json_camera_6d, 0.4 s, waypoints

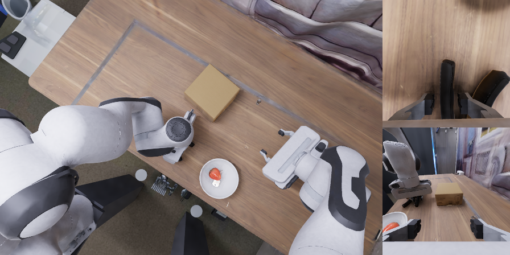R 267 50 792, -61 -51 60, 69 -71 10, 77. L -39 44 946, -1 14 99, -43 90 -13, 35. Camera 961, 1 -13 -99
{"right": {"position": [0.267, 0.050, 0.792], "rotation": [-0.379, -0.481, -0.791, 0.693, -0.714, 0.102], "gripper": 0.077}, "left": {"position": [-0.039, 0.044, 0.946], "rotation": [0.905, 0.423, -0.046, -0.425, 0.896, -0.129], "gripper": 0.035}}

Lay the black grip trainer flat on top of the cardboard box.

{"right": {"position": [0.267, 0.050, 0.793], "rotation": [-0.379, -0.480, -0.791, 0.691, -0.715, 0.103], "gripper": 0.078}, "left": {"position": [-0.038, 0.043, 0.947], "rotation": [0.904, 0.425, -0.040, -0.427, 0.896, -0.127], "gripper": 0.035}}
